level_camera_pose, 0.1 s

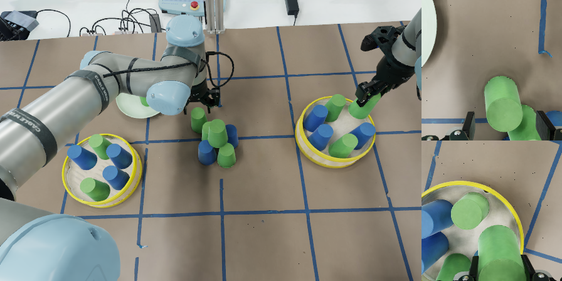R 400 650 402, 0 100 0, 93 0 36, 47. L -76 714 416, 0 100 0, 100 0 2, 68. Camera 813, -4 91 40, 100 5 0
R600663350500600500593500536047 L481678354500600500600500502068

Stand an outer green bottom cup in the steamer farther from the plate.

R600677350500600500593500536008 L481686354500600500600500502068
